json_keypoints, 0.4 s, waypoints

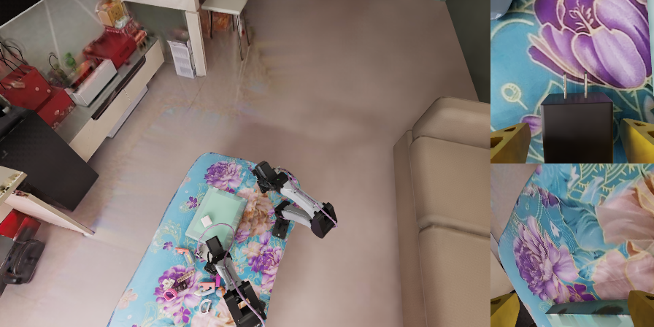R 187 -368 132, 46 -37 -80, -65 48 -59, 73. L 256 73 19, 33 -3 -94, -12 -99 -1, 64. Camera 32 241 1269, 19 -50 -84, -94 -35 0
{"right": {"points": [131.3, -322.8, 228.4, 217.0, -389.9, 159.6, 156.5, -345.2, 104.1]}, "left": {"points": [216.4, 76.9, 132.6, 250.9, 31.4, 19.1, 260.8, 114.6, 19.6]}}

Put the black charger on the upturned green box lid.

{"right": {"points": [131.3, -322.8, 228.5, 217.1, -389.9, 159.7, 156.4, -345.1, 104.1]}, "left": {"points": [216.6, 76.0, 131.9, 249.6, 29.1, 18.3, 260.5, 113.1, 18.4]}}
